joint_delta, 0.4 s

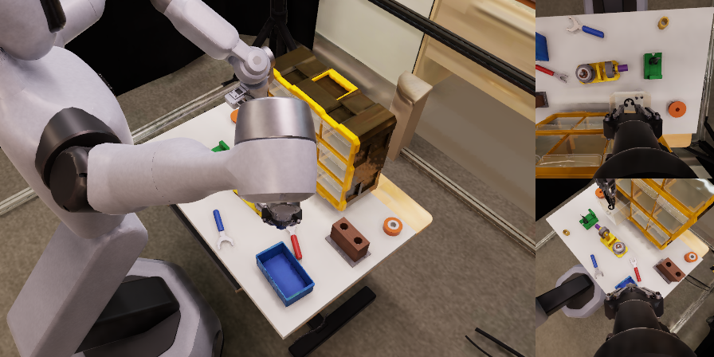R joints -102 -43 31 123 93 -20 -6, 342 -260 170, 17 20 -97, 77 -64 0, 0. L joints 146 71 -82 -79 13 -25 46, 522 68 100, 7 0 -100, 0 100 0, 30. Camera -55 -728 1128, 38 50 -78, 79 -61 0

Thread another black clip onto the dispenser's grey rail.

L450458496412483521528470
